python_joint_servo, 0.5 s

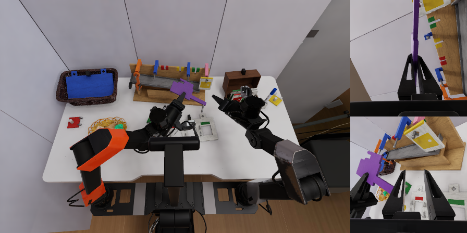R joints 16 81 -38 -30 18 45, 348 -179 212, 80 55 -24, 22 -64 -73, 27. L joints -59 107 -56 -56 29 117, 339 -38 245, 88 -47 2, 20 33 -92, 6. Camera -113 -1 855, 50 -1 -87, -1 -100 0
right.servo_j([0.280, 1.416, -0.669, -0.524, 0.316, 0.783])
right.gripper.move(0.027)
left.servo_j([-1.032, 1.864, -0.978, -0.979, 0.504, 2.034])
left.gripper.move(0.006)

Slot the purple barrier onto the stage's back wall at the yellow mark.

right.servo_j([0.197, 1.539, -0.476, -1.000, 0.447, 0.280])
right.gripper.move(0.028)
left.servo_j([-1.049, 1.958, -0.979, -1.217, 0.627, 1.554])
left.gripper.move(0.000)
